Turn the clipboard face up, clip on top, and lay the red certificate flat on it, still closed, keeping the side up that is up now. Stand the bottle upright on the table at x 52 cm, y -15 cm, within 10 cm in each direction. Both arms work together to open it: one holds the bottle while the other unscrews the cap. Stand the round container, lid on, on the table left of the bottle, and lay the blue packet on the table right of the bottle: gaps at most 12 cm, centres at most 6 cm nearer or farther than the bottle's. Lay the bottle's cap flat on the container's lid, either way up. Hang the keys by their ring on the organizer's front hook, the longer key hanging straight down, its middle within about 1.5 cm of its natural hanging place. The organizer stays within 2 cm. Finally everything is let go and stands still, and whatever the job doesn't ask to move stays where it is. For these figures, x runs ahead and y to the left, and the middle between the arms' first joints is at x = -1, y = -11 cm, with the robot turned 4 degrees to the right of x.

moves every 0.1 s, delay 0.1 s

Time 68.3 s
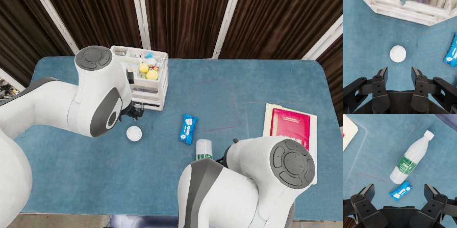C568 R534662276495598519412505453085e512564154 L458668311500600500600500506042e430549211

R492534498501518501500
R491535498500518502500
R490535498500519502500
R495521500500511501500
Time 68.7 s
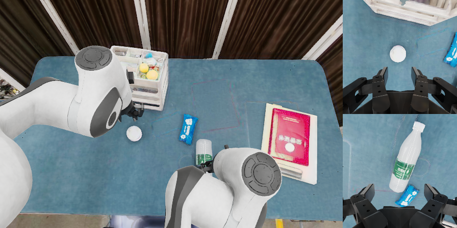C568 R531675275498598520402502479085e510563159 L458668311500600500600500506042e430549211

R496517500501509500500
R495518499501511501500
R494524498500511501500
R497514500500506501500
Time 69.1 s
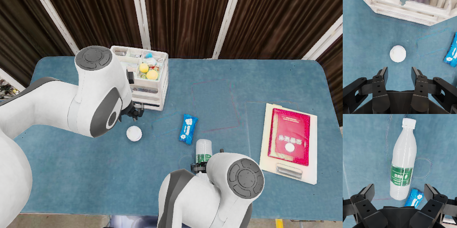C568 R528685274501598521400501497085e510561166 L458668311500600500600500506042e430549211

R498509502500503501500
R498510501500503500500
R498512500500503500500e496500512
R499509501500502500500e495501510
